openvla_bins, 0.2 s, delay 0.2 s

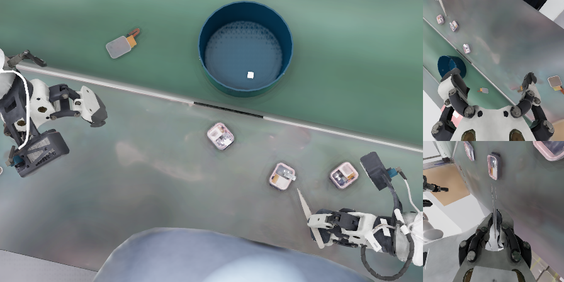R 175 140 906, -80 -6 60, 51 46 73, 7. L -217 -8 821, 48 46 75, -84 49 24, 120. Camera 983, 0 -20 -98

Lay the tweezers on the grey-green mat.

128 127 128 128 128 128 11 128 128 128 128 128 128 255
